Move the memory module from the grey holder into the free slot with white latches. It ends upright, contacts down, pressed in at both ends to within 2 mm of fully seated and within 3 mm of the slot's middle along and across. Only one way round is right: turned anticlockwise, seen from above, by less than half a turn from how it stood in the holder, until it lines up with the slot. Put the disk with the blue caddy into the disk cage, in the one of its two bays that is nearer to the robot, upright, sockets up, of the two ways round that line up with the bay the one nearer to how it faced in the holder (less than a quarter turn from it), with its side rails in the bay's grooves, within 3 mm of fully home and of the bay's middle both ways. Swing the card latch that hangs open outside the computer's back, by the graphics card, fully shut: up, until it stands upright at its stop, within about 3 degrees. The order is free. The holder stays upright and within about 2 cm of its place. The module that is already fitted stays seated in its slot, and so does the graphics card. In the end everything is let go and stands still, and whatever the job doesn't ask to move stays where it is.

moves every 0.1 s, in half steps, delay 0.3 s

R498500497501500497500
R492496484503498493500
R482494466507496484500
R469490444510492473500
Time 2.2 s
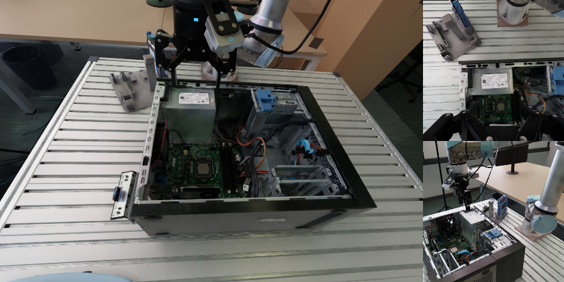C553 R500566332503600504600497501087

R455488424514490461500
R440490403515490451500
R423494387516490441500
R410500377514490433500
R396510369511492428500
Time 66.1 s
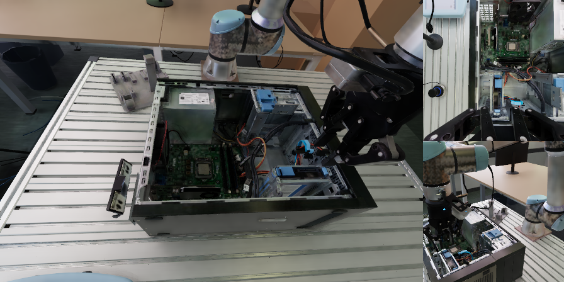C553 R558565292500600500494500600035

done
